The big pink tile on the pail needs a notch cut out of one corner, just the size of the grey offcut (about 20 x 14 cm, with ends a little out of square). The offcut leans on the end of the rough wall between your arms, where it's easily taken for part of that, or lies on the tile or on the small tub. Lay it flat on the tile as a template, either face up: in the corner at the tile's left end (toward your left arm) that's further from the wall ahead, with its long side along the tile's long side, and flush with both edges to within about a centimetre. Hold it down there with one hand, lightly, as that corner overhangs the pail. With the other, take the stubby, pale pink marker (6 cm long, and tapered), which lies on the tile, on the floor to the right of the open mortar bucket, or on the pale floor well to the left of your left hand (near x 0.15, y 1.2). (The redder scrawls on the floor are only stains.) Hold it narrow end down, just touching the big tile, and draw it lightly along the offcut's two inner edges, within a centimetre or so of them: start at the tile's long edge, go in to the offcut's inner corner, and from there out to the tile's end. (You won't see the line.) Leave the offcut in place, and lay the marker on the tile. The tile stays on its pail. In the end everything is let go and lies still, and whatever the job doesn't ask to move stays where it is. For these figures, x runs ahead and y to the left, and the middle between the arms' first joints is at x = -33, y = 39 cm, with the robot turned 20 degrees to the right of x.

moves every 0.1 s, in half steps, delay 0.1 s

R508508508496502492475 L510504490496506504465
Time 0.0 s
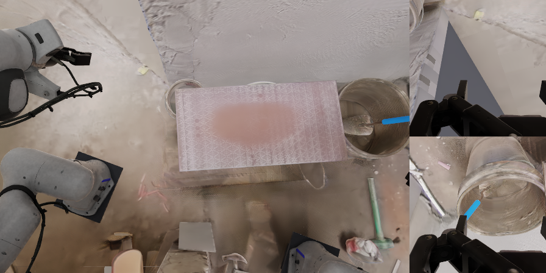C580 R661685252516588545406500533089e595641117 L415682346517587547407499537089e373641200

R517514517493502484475 L521510481490512508465
R539530532488508467478 L550520452483520513469
R560546543484516455488 L575526429477528517479
R590568544479520445500 L601530405473532519489
R612584543473522439500 L615530389469534519500
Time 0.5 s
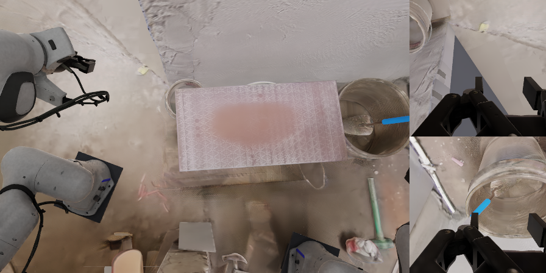C580 R666690257534586539409520536064e593635126 L423687337515592537412496547054e371641202

R627598534473520445500 L620530377469532521500
R633604528472514453500 L620528373469530521500
R629610522476506467500 L618528369467530520500
R625612518479500477500 L618528367467528518500
R617614516482494489500 L616530367467528518500
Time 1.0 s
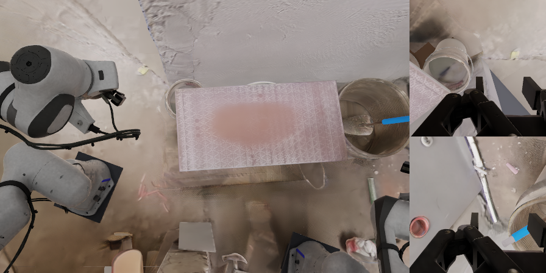C580 R689709260562576521423553536064e588622156 L444695314509598517425495566054e366638207

R613612517484488497500 L616530365467528518500
R607612523488482507500 L615532363465528518500
R601614529491478514500 L613532361465528520500
R594618536493474522500 L613532359465528520500
R588622542497472528500e750500546 L613532359465526518500
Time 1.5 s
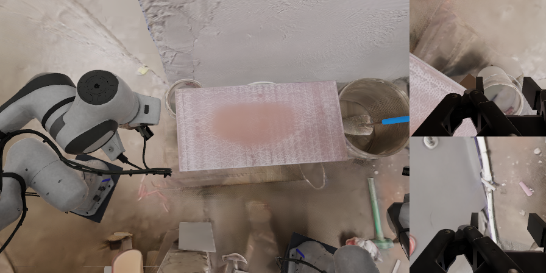C580 R707731259560578518420556521064e608616181 L463703289500600499439501579054e368630218

R582626554498468534500 L613534357467526518500
R577632562500466538500 L611536357467526518500
R571632563500464538500 L609538357467528518500
R565630563500462536500 L609540357467528516500
R557624567502462536500 L611544357467528514500
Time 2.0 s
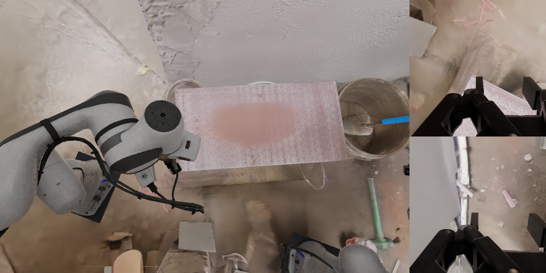C580 R718753265538589524408539502064e646621185 L481711263489598482454511588054e380620232

R551620570502462536500 L615548359467528512500
R547618574502462534500 L617552359467526510500
R542616578502464534500 L617556359467526510500
R538612580504466534500 L617562359469526511500
R532610582504468532500 L617564359470526509500
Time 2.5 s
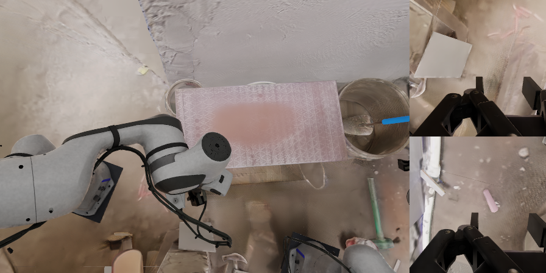C580 R724775275513595527404518481064e676641181 L497722239477593470471523593054e402616247

R528600579505470530500 L613570361472526509500
R525592575505474526500 L610574367474528509500
R521580567503478522500e559622517 L604578377476528507500
R517570559503480518500e543602528 L600580383478526505500
R512558549501484512500 L591580394480524505500
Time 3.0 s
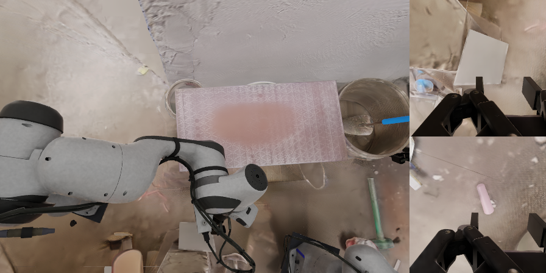C580 R727792286493595529406503466064e692663180 L512735215467586460486537592054e429622261

R510548543500486508500 L581578404482522503500
R511530529498490504500 L570574415486520503500
R511518515498494502500 L562570423488518501500
R514506507 L549562436490516502500
R512500501 L539558446490514500500
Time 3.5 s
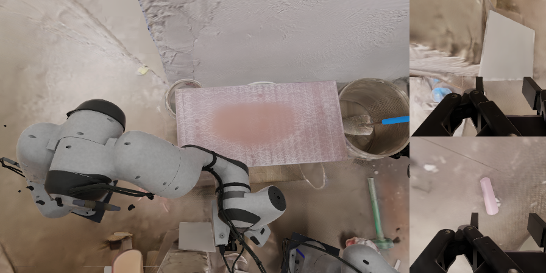C580 R726798291487595530407499462064e695673183 L521749200459580457497546589054e449635267

R510498498 L528550459492512500500
R508498498 L519544469494512498500
R506498498 L519528481496508498500
R504498498 L518516491498506496500
L520506499500504494500
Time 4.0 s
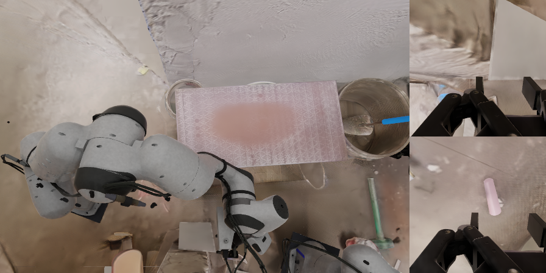C580 R728798291487595529408499461064e695673184 L521757193455577455499550587054e457643267

L518502503500504494500
R502500496 L518500503502504494500
R502498496 L516500503502504494500
R500498496 L512502501
R500496498 L508502498
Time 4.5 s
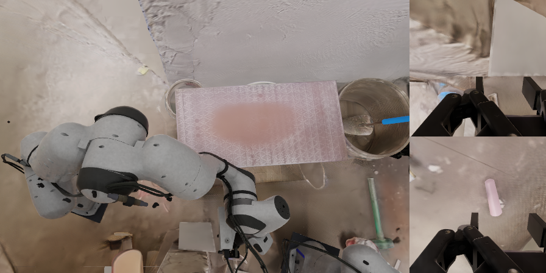C580 R728799291487595529408499461064e695673184 L523757194456578456501550587054e458644267

R500496498 L504502500
hold
hold
hold
R496500498
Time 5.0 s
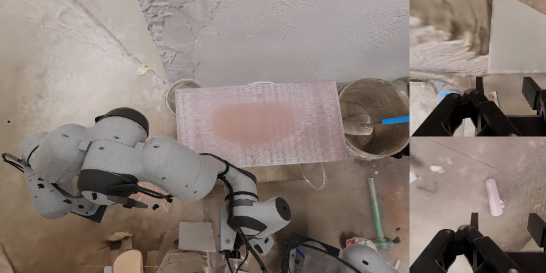C580 R728798291487595528408499461064e695673184 L524757194456579457502549587054e458644266

R496502498
R496502498
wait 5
R504514506 L494514496
R505532512 L488528491
R507546518 L485540487
R509556526502500498500 L479550485502502500500
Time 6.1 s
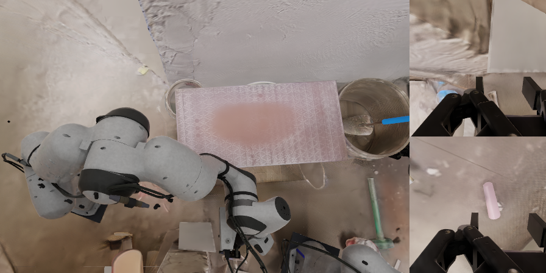C580 R728800290487596526408499461064e695673185 L524759193457579456502550587054e459645266

R508560534 L475548485
R506562536 L473544485
R506556534506500500500 L473538487
R506550532506500500500 L474536489
R509538526508500498500 L476532491
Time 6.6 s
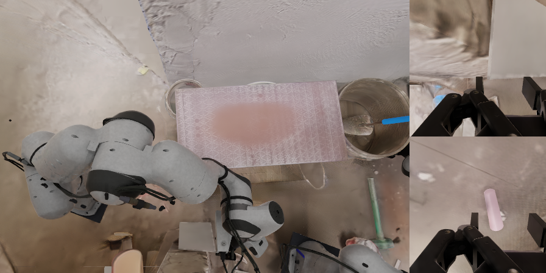C580 R727808292487596525408498460064e696678189 L521767189456579456503550587054e461648265

R511528523506500498500 L476528493
R511522519506500498500 L478526495
R511518517506500498500 L478524495
R509518516506500498460 L482516499
R507518516506498498460 L486510501
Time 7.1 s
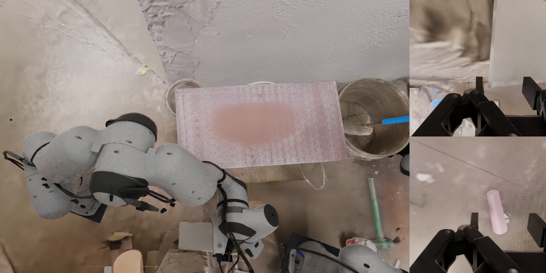C580 R727809293487596526408498461061e696680190 L519771187456579456502550587054e462649265

R505516514506498498460 L490506504
R503512512504500498460 L490504506
R502506508502500500460 L490504506
R502500506502500500467 L490504506
R500494504500500500477 L490504504
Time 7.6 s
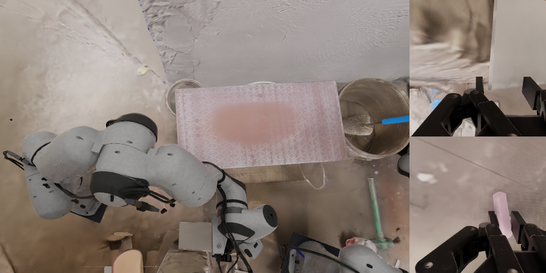C580 R728812295487595528408500460017e696683191 L518771187456579456502549587054e462649264

R500494500500500500483 L492502504
R498494498500500500483 L496498504
R498496496498500500483 L498496504
R498498496 L500494504
R498498496 L500494504
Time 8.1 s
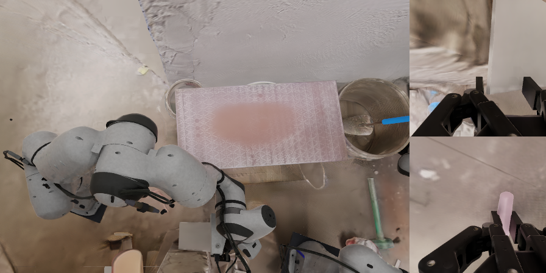C580 R728812296488595529408500460017e696684191 L517772187456579457503549587054e462649264

R498498496 L498494504
R498498496 L498496502
R498498496
R498498496
R498498496 L500496508504500502500
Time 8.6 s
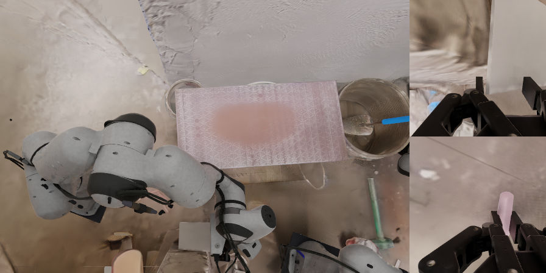C580 R728812296488595529408500460017e696684191 L517771188457580458503548588054e461648264

R498498496 L501490516506500502500
R498498496 L503486524508500500500
R498498496 L501482530510500502500
R498498496 L496480536514500505492
R498498496 L492478540516502509492
